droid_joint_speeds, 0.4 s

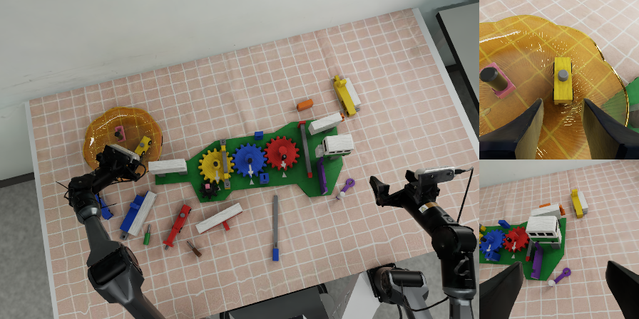R joints -17 49 -45 20 46 -16, 253 -317 259, 73 3 -69, -9 -99 -14, 90. L joints 21 139 -106 -58 55 94, 555 326 41, 47 -54 -70, -70 -71 7, 41. Camera 167 97 1180, 25 -7 -97, -27 -96 0

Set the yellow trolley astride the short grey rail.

[0.00, 0.00, 0.00, 0.00, 0.00, 0.00, 0.11, -0.05, 0.09, -0.07, -0.02, -0.05, 0.00, 0.58]
